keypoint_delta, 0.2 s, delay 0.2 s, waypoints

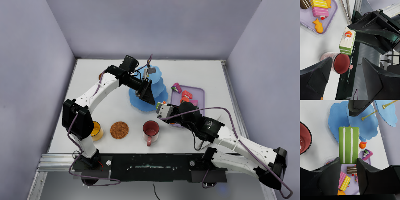R 104 726 384, -61 47 64, 32 -60 73, 30. L 23 692 418, 88 42 -22, 17 -72 -67, 64. Camera 933, 2 86 52, 100 -2 0

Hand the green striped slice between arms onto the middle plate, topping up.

R499500499510482523491518478 L510519513492475480511483474
